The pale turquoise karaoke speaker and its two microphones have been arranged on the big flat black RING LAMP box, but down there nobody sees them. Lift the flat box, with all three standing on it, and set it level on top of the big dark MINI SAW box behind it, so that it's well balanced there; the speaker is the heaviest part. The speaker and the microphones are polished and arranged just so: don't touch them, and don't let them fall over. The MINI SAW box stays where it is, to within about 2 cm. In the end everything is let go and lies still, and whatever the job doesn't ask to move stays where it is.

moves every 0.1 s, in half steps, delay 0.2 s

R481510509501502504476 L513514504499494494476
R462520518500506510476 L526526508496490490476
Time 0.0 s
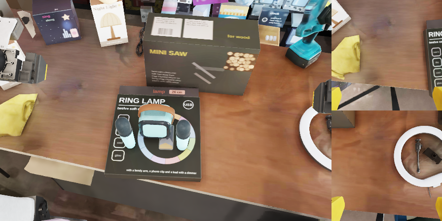C558 R596627333508588548599498487094 L418627357505588548599500489094

R435536534501512518489 L547546515495480483489
R416546543502520526500 L562556521496472474500
R398560548501528532500 L572570519493462467500
R393566551500534538500 L573574517492456463500
R391572551499538543500 L573576513490452461500
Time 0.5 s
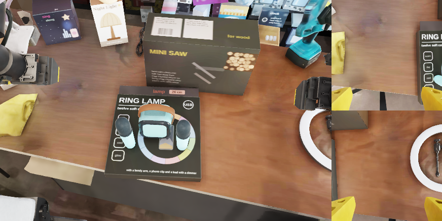C558 R584634340500588548599507486071 L426638360510589544599491496071

R390578549497540545500 L573574511490450459500
R390582545496542549500 L568574510489448457500
R389586544494542552500 L566576508487448455500
R393592539493544558500 L562578507485450456500
R394596535493542560500 L561578505483452454500
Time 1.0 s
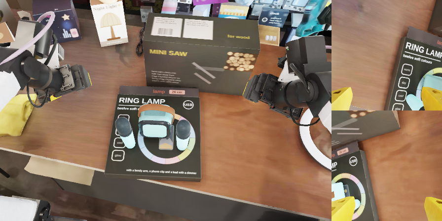C558 R560650352486585551590532471071 L440656365518588543592470523071

R403600525490542564500 L559582501481452454500
R410600518488542567500 L554584498481454454500
R428592507487538561500 L546574495481458456500
R443582497486534555500 L540564494482462460500
R461562494487526545500 L531548493485470468500
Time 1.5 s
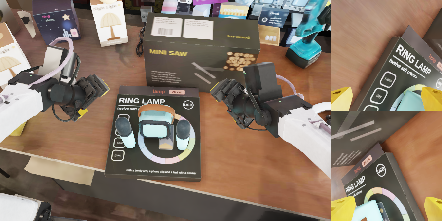C558 R540669362470574560563563454071 L451674367528585545571450550071

R470546492489520534500 L527536494488478474500
R481526493492512524500 L519518495491486483500
R485512492494506513500 L514508496494494489500
R489504496497502509500 L512500498497498492500
R490500498 L510500498
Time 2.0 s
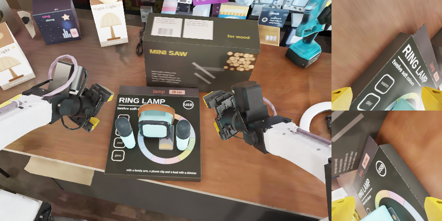C558 R535680362463569562539572443071 L455683366533583545552444565071

R491502497 L510498498
R491502497 L510498498
R491502497 L508500499
R494502499 L506500499
hold
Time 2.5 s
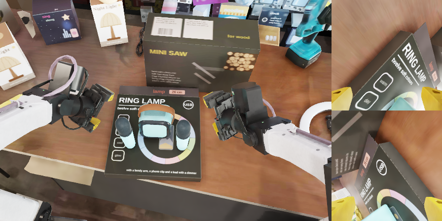C558 R534680362461568562537573442071 L456683366535583544550444566071

hold
hold
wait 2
R498516500 L502516502
R494534499 L506534501
R487558496 L512556496
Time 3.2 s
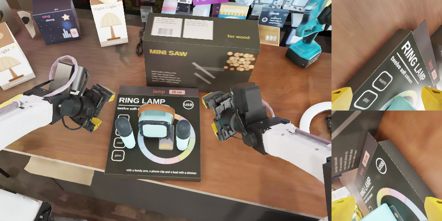C558 R533680362461568562536573443071 L456683366536582544550443565071

R485570492 L513566494
R479558495 L517556493
R479544497495504497500 L519540495
R480520503499506496500 L522520499
R483508505499506496500 L519508503501494504500
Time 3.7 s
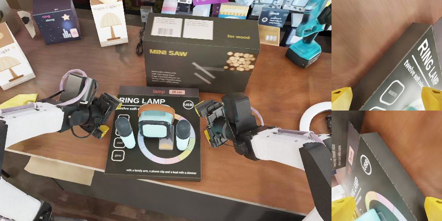C558 R528691361458568560537574443071 L461693365538582543551443564071

R485492510502506498500 L513496504501494504500
R484480513504506499500 L517488503
R484478515 L517486503
R486478514 L517484503
R486476514 L517484505
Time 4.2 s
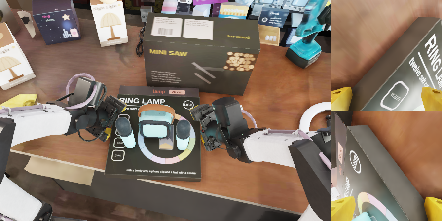C558 R526694360461570560538572442071 L463696365534583544551444565071

R486478514 L517482505
R486478514 L517482505
R486478514 L517482505
R486478512 L517482507503502495500
R486478512 L518482509503502495500
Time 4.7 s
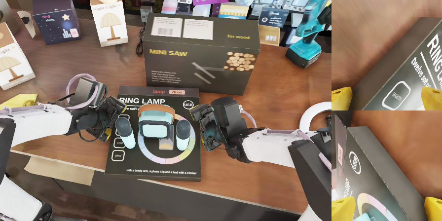C558 R526694360463570561538571441071 L463696364533584543552446566071

R481480509503496506500 L511482506503502493500
R476482504503496506500 L505484505503502493500
R463484496503492506500 L491484497505500493500
R452486489501490506500 L480484489505498493500
R439486483501488508500 L464484479503496493500
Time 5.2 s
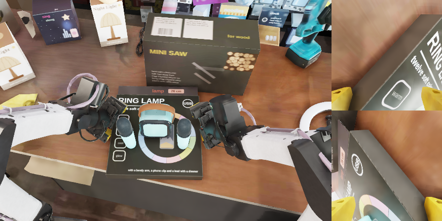C558 R526693361465570562538571441071 L463696364532585543552447567071

R430486480500486510500 L457486468503496493500
R424486479500486510500 L452486463505498493500
R422486478500486510500 L449488457505500493500
R421488476500486510500 L451490455503500493500
R421488476499488508500 L451490455503500493500
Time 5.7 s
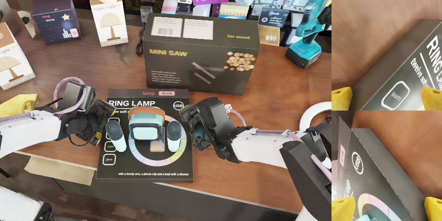C558 R517693359463570561541571443071 L454695360529584545547446570071

R426488477499488508500 L455492458503502493500
R428488477499488508500 L457494458505502493500
R436488478499490508500 L466496461505504491500
R440488481499490508500 L472500464503504491500
R453492483499492508500 L485504470501506492500
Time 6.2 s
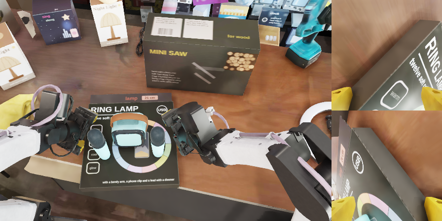C558 R505693355459570559545571446071 L442694353525584548543446572071

R462496488497492509500 L494508475501508492500
R480498491497494509500 L492510477501508492500
R493500491497494509500 L487510480501508492500
R509500493497494507500 L477506483503508493500
R523498492497494507500 L469506481502508498500
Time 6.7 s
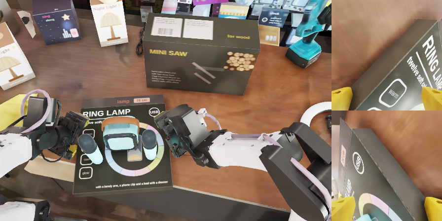C558 R500693354458570558545572447071 L437694350526584548541445573071

R541488477497494507500 L464498479500508500524
R557480461497496505500 L461490482501506504524
R572474444 L453476495503504506511
R584482438 L449460510507502509500
R589496434498504490500 L447458512509502509500
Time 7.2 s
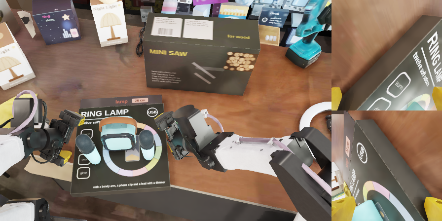C558 R501688350450567555542574448071 L434693348533583545539445573093

R576514428501504482500 L445456511508504511500
R563526421504504473500 L443456511508504511500
R556536416505506467500 L441454513508504511500
R546538420514508459500 L437452514505504509500
R540534429524510456500 L431452515502504510500
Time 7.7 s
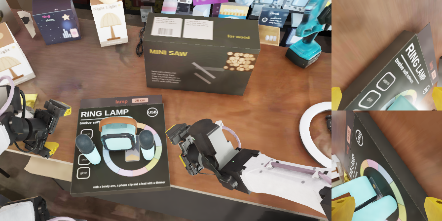C558 R508684335450568554546574450071 L426682350533582547539443572093

R542530457522514460500 L443466513504504510500
R544522469529516463500 L444464515504504512500
R536512474537516462500 L441460511502504510500
R537514480531516467500 L445466511502502510500
R530506483538516468500 L447468510504502510500
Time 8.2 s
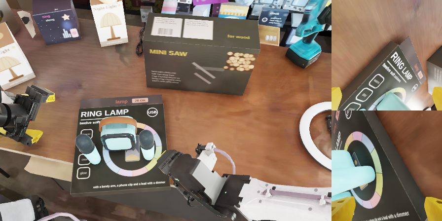C558 R504685320458569560560570461071 L417671354534581547539442572093

R515498481546516471500 L446472506499502508500
R494486475551514476500 L448476506499502508500
R485470484554516485500 L456482505502502510500
R491466497549518492500 L465494499499502508500
R490468498546520497500 L471502494499500508500
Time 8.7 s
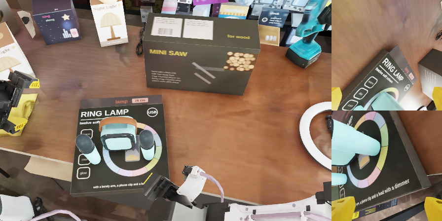C558 R497684308463559572569569479071 L410662358534581548540441571093

R483472495543522501500 L474510492497500507500
R474474490543520505500 L478512489497498507500
R470480492540522510500 L478512489497498507500
R469490497536526511500 L478512489497498507500
R476496500532526509500 L478512489497498507500
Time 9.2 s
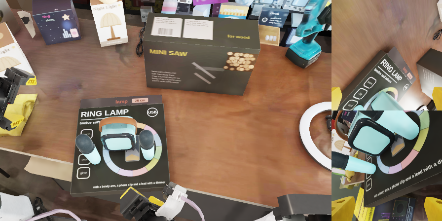C558 R483678301460537584561579494071 L409661359534581549541441570093

R474506504528528514500 L482512491497500507500
R471516507525530518500 L489512494497500507500
R490522512521526507500 L493510493497500505500
R495536519517528507500 L495510495
R490542524515530516500 L497510494
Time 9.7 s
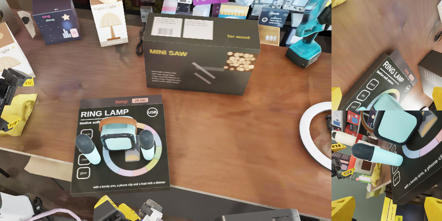C558 R468677296462518591541591499071 L407661359532581549542441569093

R488562530511532521500 L497508496
R501576534510532515500 L499506496
R517562534509528503500 L502506498
R528558534507526495500 L502506498
R530550538506524497500 L502506498
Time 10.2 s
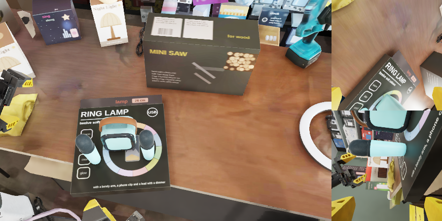C558 R458685296468505595513599499071 L406661358531582548543443570093

R530554540504524497500 L502504498
R535556541503522491500
R536542539502520488500
R536536539502520490500
R534534537503520491500
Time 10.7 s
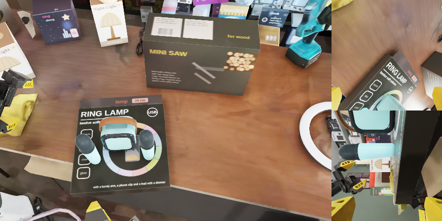C558 R457691297473501596502600499071 L406662358531582548542443570093

R536542539502520490500
R539546541502520486500
R539542541502518488500
R538536537502518488500
R536532535501516482500
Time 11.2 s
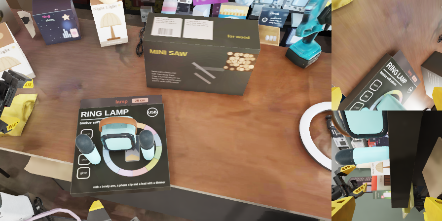C558 R457694298476500597495600499071 L406662358531582548542443570093

R535528533501516480500
R533524531501516482500
R535520531500516486500
R533520531502514486500
R531518528500512488500
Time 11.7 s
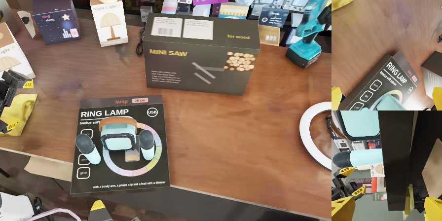C558 R458696299477500597496600499071 L406662358531582548542443570093

R525518514500508488500
R517516505500504490500
R506504501
R502504500
hold
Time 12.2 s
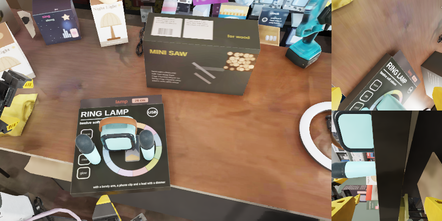C558 R461698303483501599501600499071 L406662358531582548542443570093

hold
hold
hold
hold
hold
